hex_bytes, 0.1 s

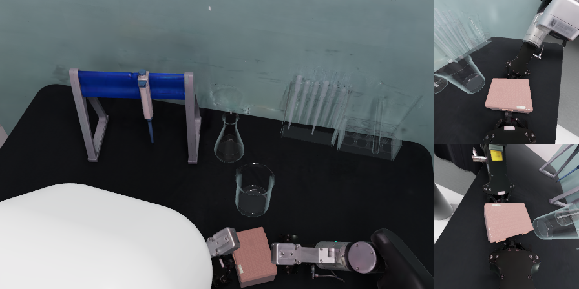R 135 959 419, -66 67 33, 4 -41 91, 0. L 32 966 394, 66 66 35, 36 13 -92, 0. Camera 983, 0 79 61, 100 0 0

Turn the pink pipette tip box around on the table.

7DF82F7FC84981572FFFF82282F81D8547EB75FFFF
